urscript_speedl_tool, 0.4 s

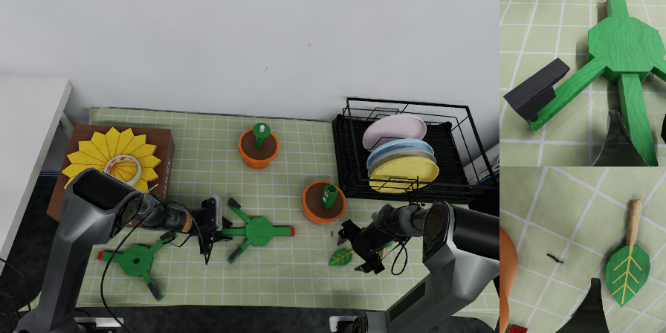R 338 851 202, -10 99 -6, 47 -1 -88, 67. L 6 871 263, 77 64 3, 3 0 -100, 34. Camera 893, 7 88 47, 100 -8 0

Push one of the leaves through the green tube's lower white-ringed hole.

speedl(in_tool([0.001, 0.002, 0.048, -0.01, 0.00, 0.00]), a=5) # right
rq_move(87) # right
speedl(in_tool([-0.002, 0.000, -0.118, 0.00, 0.00, -0.01]), a=5) # left
rq_move(141) # left
